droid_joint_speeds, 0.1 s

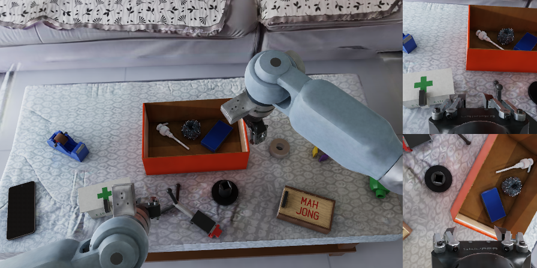R joints 19 57 -47 78 -17 -15 -80, 612 -137 166, 22 4 -97, 85 48 22, 69. L joints 10 -43 42 -125 -111 13 -82, 454 116 122, 59 -2 -80, 2 -100 5, 30. Camera 116 -3 967, 52 -2 -85, -5 -100 0

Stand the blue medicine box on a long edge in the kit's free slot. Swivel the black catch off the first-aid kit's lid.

[0.41, 0.62, -0.69, -0.52, -0.05, 0.27, 0.20, 0.34, 0.09, 0.45, -0.11, -0.01, -0.12, -0.12, 0.10, 0.71]
